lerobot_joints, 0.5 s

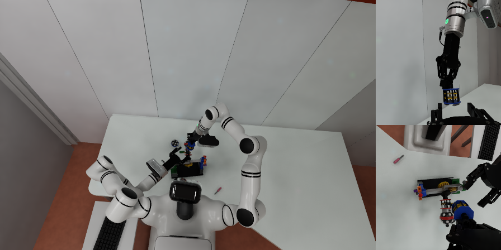R joints 117 71 -4 54 -28 69 211, 391 -5 328, 5 26 -96, -12 96 25, 20. L joints -42 -82 15 -118 -105 -79 -121, 329 39 294, 76 -64 -8, -65 -76 -7, 54. Camera -161 6 1423, 51 2 -86, 8 -100 3
{"right_j1.pos": 117.0, "right_j2.pos": 70.5, "right_j3.pos": -4.3, "right_j4.pos": 54.1, "right_j5.pos": -27.7, "right_j6.pos": 68.9, "right_j7.pos": 210.5, "right_grip.pos": 32, "left_j1.pos": -42.5, "left_j2.pos": -81.6, "left_j3.pos": 15.2, "left_j4.pos": -118.3, "left_j5.pos": -104.8, "left_j6.pos": -79.0, "left_j7.pos": -121.0, "left_grip.pos": 87}

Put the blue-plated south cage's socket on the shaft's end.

{"right_j1.pos": 117.0, "right_j2.pos": 70.7, "right_j3.pos": -4.3, "right_j4.pos": 54.0, "right_j5.pos": -27.6, "right_j6.pos": 68.9, "right_j7.pos": 210.6, "right_grip.pos": 0, "left_j1.pos": -40.2, "left_j2.pos": -87.3, "left_j3.pos": 12.9, "left_j4.pos": -117.5, "left_j5.pos": -105.8, "left_j6.pos": -82.5, "left_j7.pos": -116.3, "left_grip.pos": 89}
